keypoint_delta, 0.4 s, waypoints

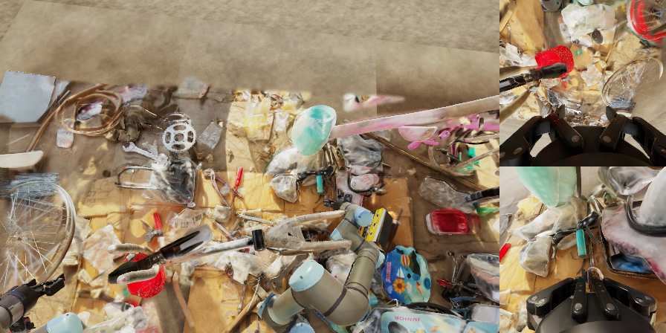R 411 1517 409, -22 86 46, 95 29 -9, 7. L -656 1047 22, -5 89 45, -99 2 -16, 87. Camera 1615, 0 93 37, 100 0 0

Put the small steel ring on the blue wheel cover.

R530461352505506490492502491 L500500500
